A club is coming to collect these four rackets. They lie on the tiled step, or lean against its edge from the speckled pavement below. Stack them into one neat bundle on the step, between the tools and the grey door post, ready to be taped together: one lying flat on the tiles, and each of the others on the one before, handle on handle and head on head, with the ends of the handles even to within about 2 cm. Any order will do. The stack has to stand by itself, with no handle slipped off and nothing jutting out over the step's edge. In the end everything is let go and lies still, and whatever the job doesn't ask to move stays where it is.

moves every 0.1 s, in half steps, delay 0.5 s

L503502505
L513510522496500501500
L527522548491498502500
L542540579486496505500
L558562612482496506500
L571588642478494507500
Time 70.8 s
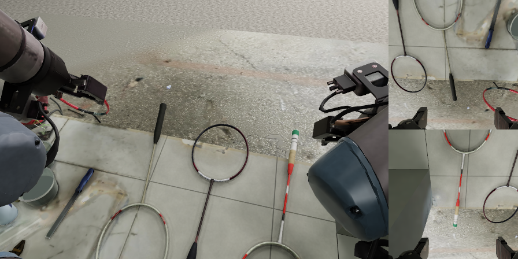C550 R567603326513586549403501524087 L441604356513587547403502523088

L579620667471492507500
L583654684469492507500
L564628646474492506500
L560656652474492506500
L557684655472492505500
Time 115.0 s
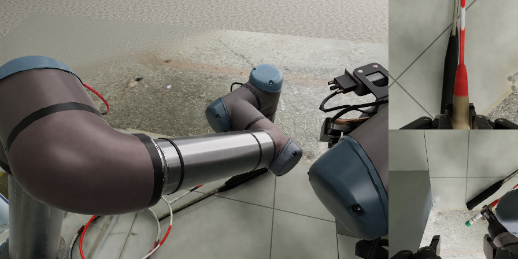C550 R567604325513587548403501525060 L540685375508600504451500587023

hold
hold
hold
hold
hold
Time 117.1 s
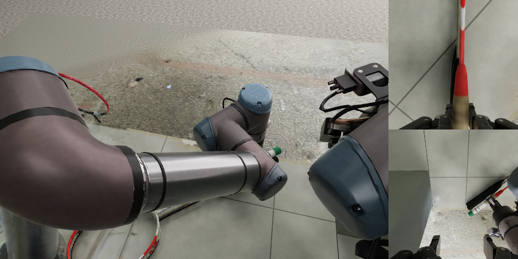C550 R567604325513587548403501525060 L538692369508600506454499589023

L498506500500500500537
L498506500500500500537
L498494500498500501532
L498480500498500501516
L498468500
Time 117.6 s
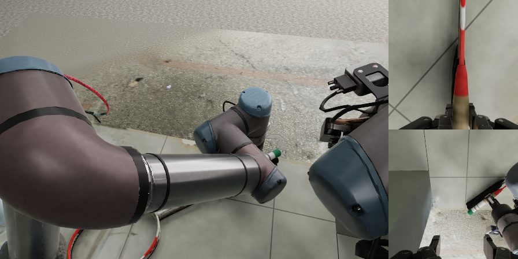C550 R567604325513587548403501525060 L539693369508600506454499589025

L500456500
L500448500
L498446500
L498444500
L498450500
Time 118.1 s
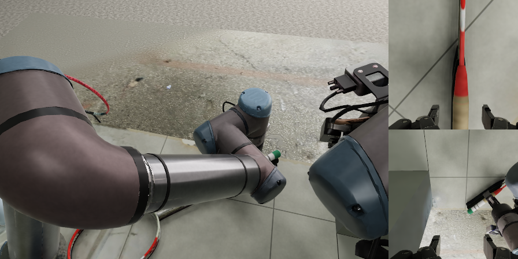C550 R567604325513587548403501525060 L538692368507600505454499589060

L497464505493500504500
L493478511483502508500
L492490515479502511500
L488498515474502512500
L488500515472502513500
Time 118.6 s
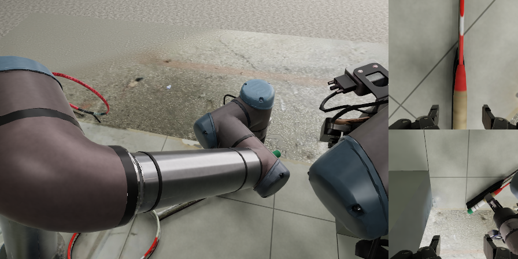C550 R567604325513587548403501525060 L538685368507600505454499589060

L486500515472500513500
L488498514477500511500
L487498511477500509500
L489496510480500507500
L489496510482500508500
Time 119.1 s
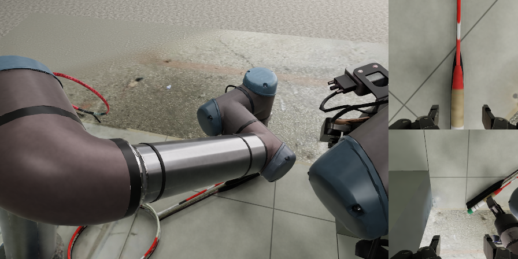C550 R567604325513587548403501525060 L537684370502600494455506589060

L490494508482500508500
L490494508484500506500
L490494506484498506500
L492494506488498505500
L493494504489498503500
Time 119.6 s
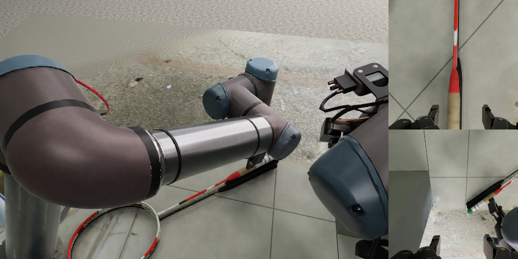C550 R567604325513587548403501525060 L535684371497598482455514588060

L495494505491498504500
L493494504491500502500
L493494504489500501500
L493494504489500501500
L493494504489498503500
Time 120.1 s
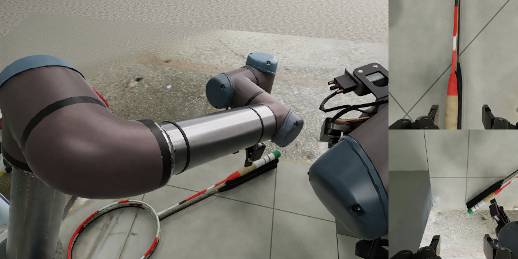C550 R567604325513587548403501525060 L534683372494597476454519587060

L493494504489498503500
L495494505489498503500
L495494505489498503500
L495494505493500502500
L497496503
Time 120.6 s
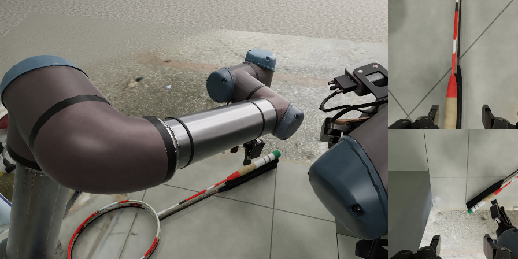C550 R567604325513587548403501525060 L533683372493595471453523586060

L497496503
hold
hold
hold
hold
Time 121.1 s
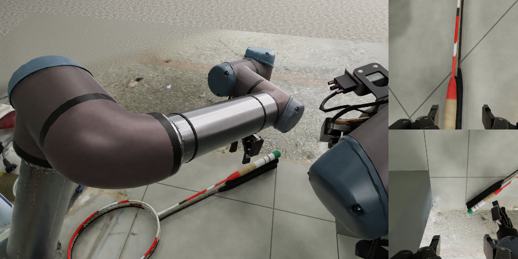C550 R567604325513587548403501525060 L532682373491594466453526584060

hold
hold
hold
L489506518500496502500
L457520570500486506500
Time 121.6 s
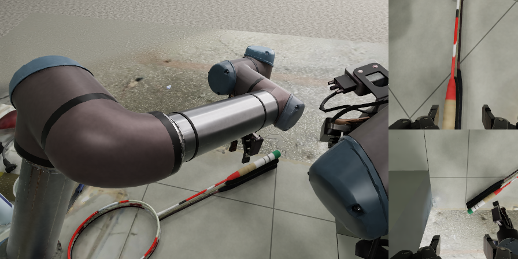C550 R567604325513587548403501525060 L532682373491594466453526584060

L403540644503470513500
L329568725505454522500
L346560700505458520500
L275582742506448524500
L320564679503460519500
L239588714502448525500
L292570659501460519500
L338552615500470515500
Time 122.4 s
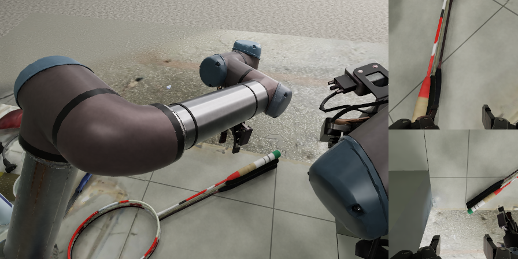C550 R567604325513587548403501525060 L517688395490593466439521576060

L265574636501460519500
L313558601500468516500
L211588628498454522500
L265572595499464518500
L320556567498472514500
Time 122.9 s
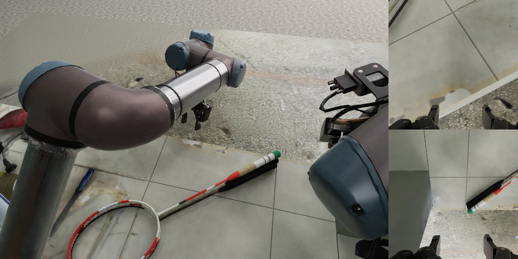C550 R567604325513587548403501525060 L486699422488593464422513561060

L262572567497466518500
L212586560497458520500
L250574547496464517500
L310556532497474514500
L317554519497476512500
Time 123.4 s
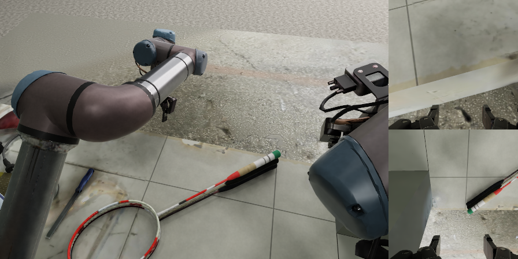C550 R567604325513587548403501525060 L453709438487591462411506545060

L347546510498480510500
L381536507498484508500
L421524502499488506500
L456514501499494504500
L477508500
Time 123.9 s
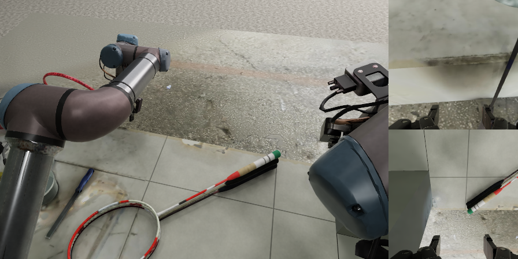C550 R567604325513587548403501525060 L420719444486590458405499530060

L490504499
L494502500
hold
hold
hold
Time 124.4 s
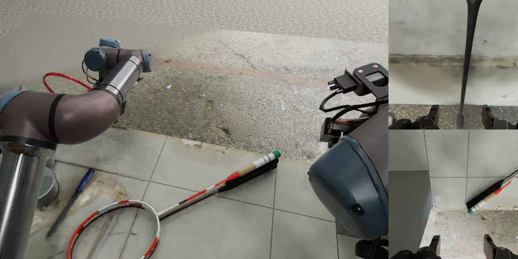C550 R567604325513587548403501525060 L408722445486589457403497524060

hold
hold
L501510494
L499520489
L498532485
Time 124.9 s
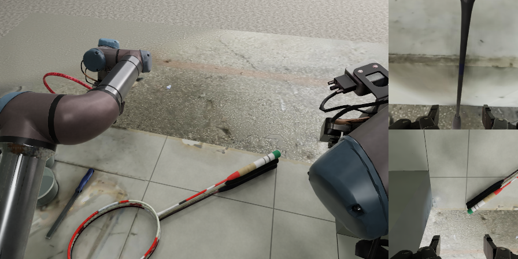C550 R567604325513587548403501525060 L407722445486589457403496524060

L497536481
L495536480
L494532482
L494532482500500500460
L494532484500500500460
L495524488500500500460
L496514493
L497506495500500498460
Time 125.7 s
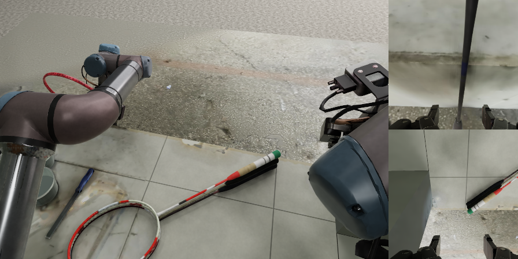C550 R567604325513587548403501525060 L406729442486589456403496524060

L499502498500500498467
L500500500500500498480
L500498500502500499480
L500496500502500500487
L500496500502500500492
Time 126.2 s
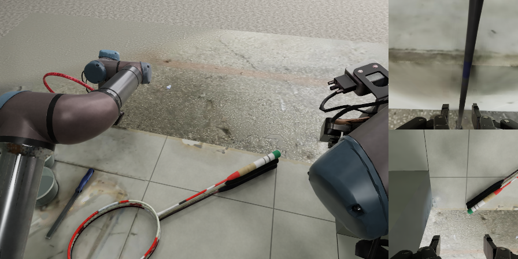C550 R567604325513587548403501525060 L406732440486589456403496524020

L502486507500500500492
L503478511500500500492
L504468517
L505462522
L507462522
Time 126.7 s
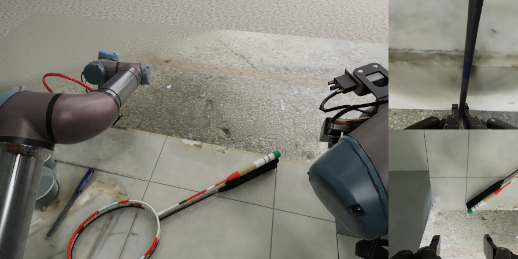C550 R567604325513587548403501525060 L406732440486589457403497524008

L507468520
L510470519506504500492
L514472518513508497492
L518472517519512497492
L520466520524516496492
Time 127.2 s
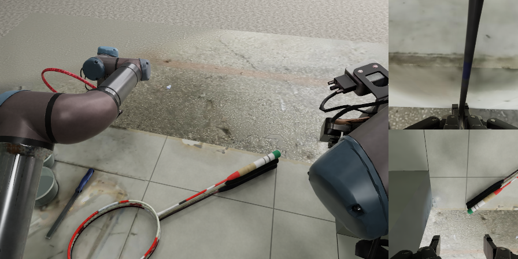C550 R567604325513587548403501525060 L406727442486589457403497524008

L521464516526516496492
L521464514528518497492
L520462509528518497492
L521462507528518497492
L520462503528518497492
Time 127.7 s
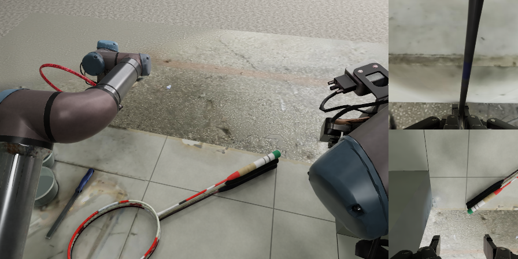C550 R567604325513587548403501525060 L408722445486592464404496528008

L520460501526516496492
L519460497526516496492
L518460494526516496492
L517462492525516498492
L517462490525516498492
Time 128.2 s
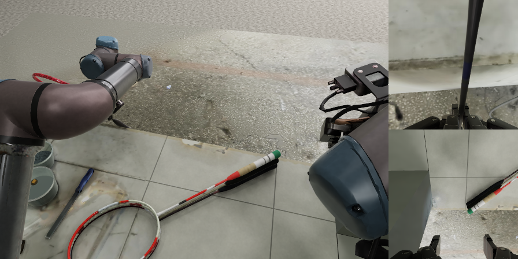C550 R567604325513587548403501525060 L410717447485596477406494535008

L516462487523514500492
L514462485523514500492
L514464485523514500492
L513464483521514499492
L513464481521514499492
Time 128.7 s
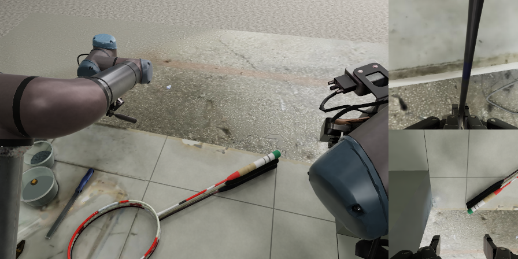C550 R567604325513587548403501525060 L413711446486599493410490542008

L511464480521512499492
L512466478521512499492
L512466478521512499492
L510466476518512501492
L510468476518512501492
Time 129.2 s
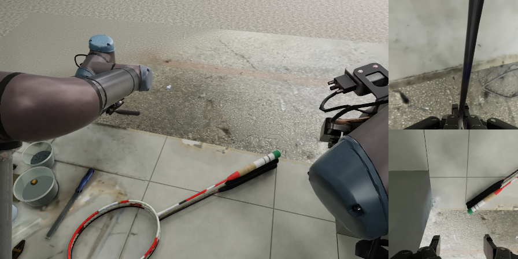C550 R567604325513587548403501525060 L414705443486599506413485546008

L509476482514508502492
L505484487510506501492
L503492495506504500492
L502496499
hold
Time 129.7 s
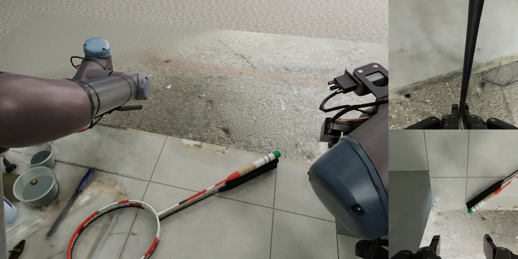C550 R567604325513587548403501525060 L415700440487598516415481550008

hold
hold
hold
L508502500
L530504497502502499492
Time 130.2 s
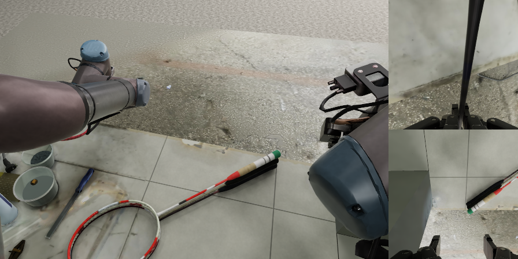C550 R567604325513587548403501525060 L416698439488597521417479551008

L560506491508506494492
L600508480513510489492
L638508469519514484492
L675508452522520477492
L703506432525524473492
L726502409527528468492
L740496384528532464492
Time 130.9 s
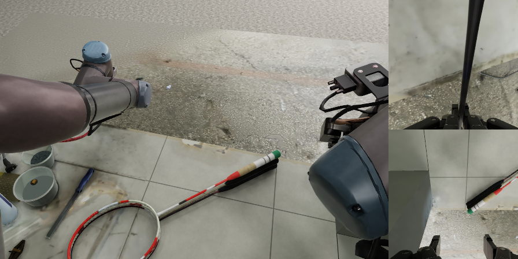C550 R567604325513587548403501525060 L420699438490597523417479552008

L686494403522526471492
L687486383523528467492
L684480361522530464492
L694470331523536458492
L652474359519528468492
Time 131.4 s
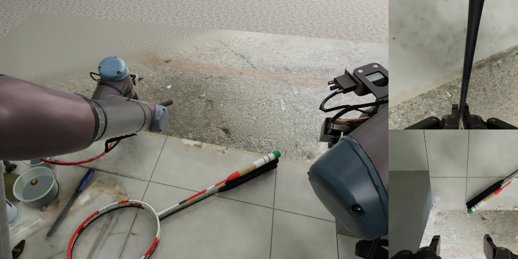C550 R567604325513587548403501525060 L453699428508593536422483560008

L646466339517532465492
L636460324515534465492
L631452302516536461492
L620446289515538458492
L602442289512538460492
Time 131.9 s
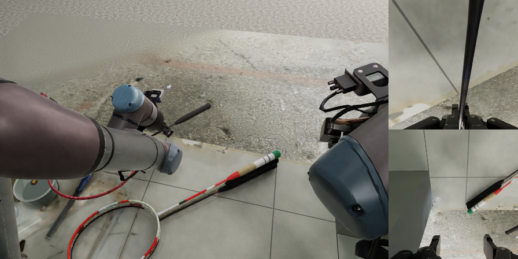C550 R567604325513587548403501525060 L480696407531585543430489570008

L580444300511536464492
L558448323508532469492
L540456353506526475492
L525466393505520481492
L514478429503512488492
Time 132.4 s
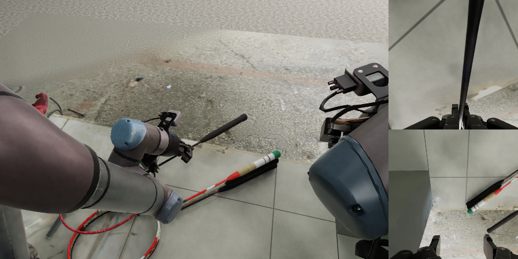C550 R567604325513587548403501525060 L498690382552574543441495581008

L508488459502506492492
L504494478
L502498490
L501500496
hold
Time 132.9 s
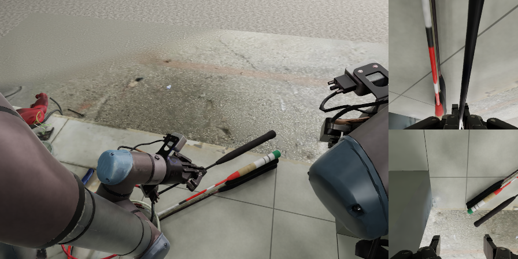C550 R567604325513587548403501525060 L505684360568564537453499588008

hold
hold
hold
hold
hold
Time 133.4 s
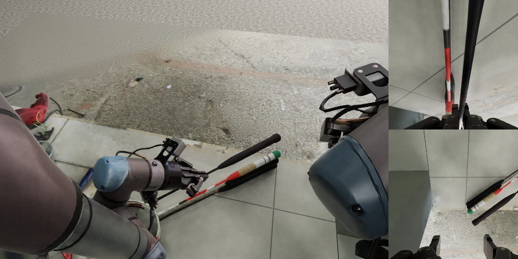C550 R567604325513587548403501525060 L506683357569562536454500589008

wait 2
L503506495
L507512487
L509518482
L512524476
L510530478
L509534480
L508532484
L505532489
L504526493
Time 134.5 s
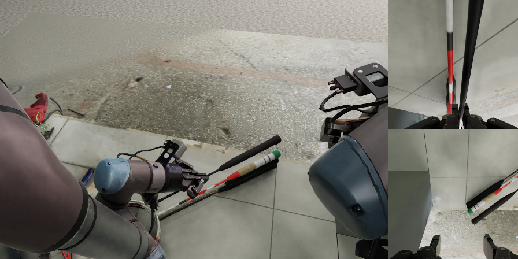C550 R567604325513587548403501525060 L507685355569563536454500589008

L501520496
L501512496
L500506498
L500504498500502500540
L500502498500502500540
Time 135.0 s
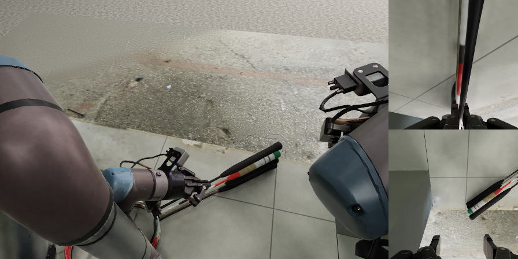C550 R567604325513587548403501525060 L508690353569563536454500589008

L500502500500502498540
L500500500500500498540
L496488499500500498540
L491478496500500500540
L487468495500500500540
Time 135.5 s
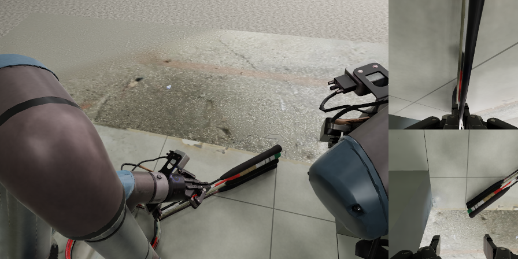C550 R567604325513587548403501525060 L508691353569563536454500589012

L482460491500500500540
L480458491500500500534
L480456491500500500521
L480454489500500500506
L482462491
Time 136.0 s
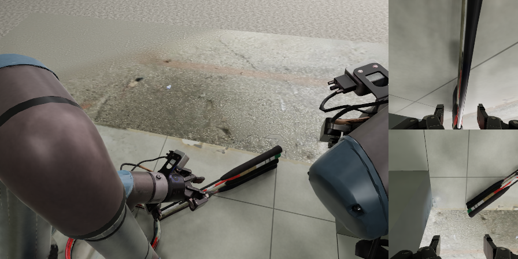C550 R567604325513587548403501525060 L508690352570562536454500589054

L487472493
L491482496
L495490497
L497496497
hold
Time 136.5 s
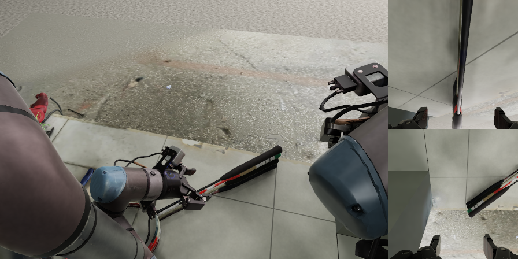C550 R567604325513587548403501525060 L505683351570562536455500589087

hold
hold
hold
hold
hold
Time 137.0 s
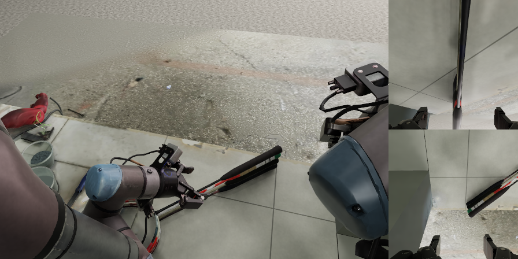C550 R567604325513587548403501525060 L504681351570562536454500589087

hold
L501494502
L501480504
L499458506
L496430507
L491402504
L484380500
L475364494
L465356485
L456358476
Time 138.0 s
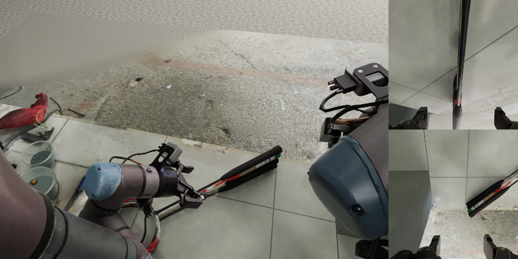C550 R567604325513587548403501525060 L504677351570562536454500589087

L450368469
L453388467
L460414471
L472444480
L482466489
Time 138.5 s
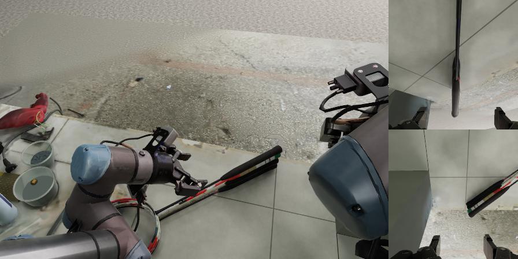C550 R567604325513587548403501525060 L500658349570562536454500589087

L491482496
L496490499
L498494500
L500496502
hold
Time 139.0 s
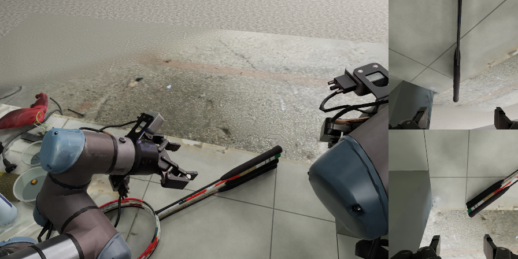C550 R567604325513587548403501525060 L495646346570562536454500589087

hold
hold
hold
hold
hold
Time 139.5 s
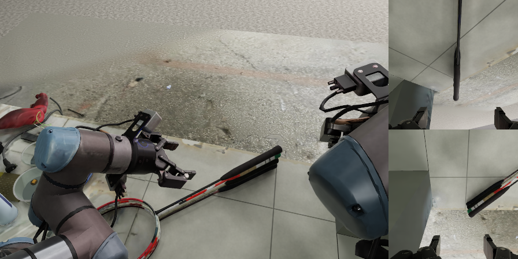C550 R567604325513587548403501525060 L494645345570562536454500589087

hold
hold
hold
hold
hold
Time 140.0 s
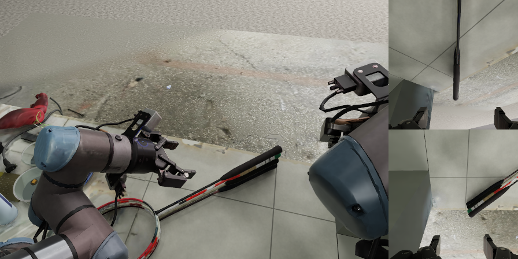C550 R567604325513587548403501525060 L494645346570562536454500589087

hold
hold
hold
hold
hold
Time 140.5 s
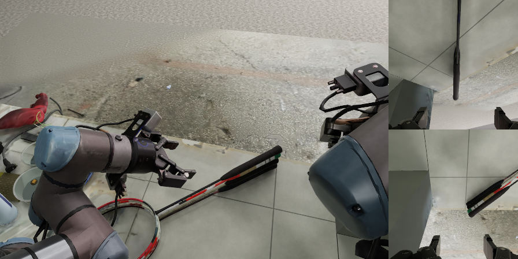C550 R567604325513587548403501525060 L494645346570562536454500589087

hold
hold
hold
hold
hold
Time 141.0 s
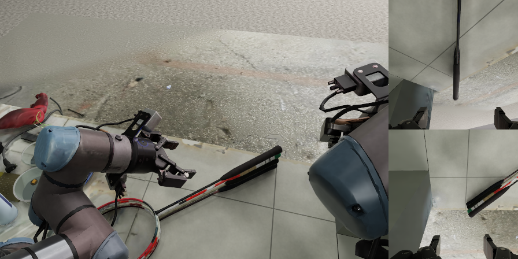C550 R567604325513587548403501525060 L494645346570562536454500589087

done
